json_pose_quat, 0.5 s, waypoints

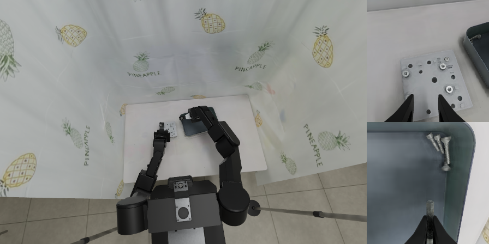R 590 -124 70, 30 3 -95, 94 16 30, 6. L 479 87 132, 73 -12 -67, -17 -99 0, 25. Camera 30 -17 1292, 40 -2 -92, -10 -100 -2
{"right": {"position": [0.590, -0.124, 0.070], "rotation": [0.104, 0.640, 0.753, 0.109], "gripper": 0.006}, "left": {"position": [0.479, 0.087, 0.132], "rotation": [0.033, 0.911, -0.076, 0.405], "gripper": 0.025}}

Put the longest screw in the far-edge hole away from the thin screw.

{"right": {"position": [0.593, -0.122, 0.074], "rotation": [0.110, 0.640, 0.751, 0.119], "gripper": 0.000}, "left": {"position": [0.478, 0.088, 0.132], "rotation": [0.034, 0.911, -0.077, 0.405], "gripper": 0.026}}
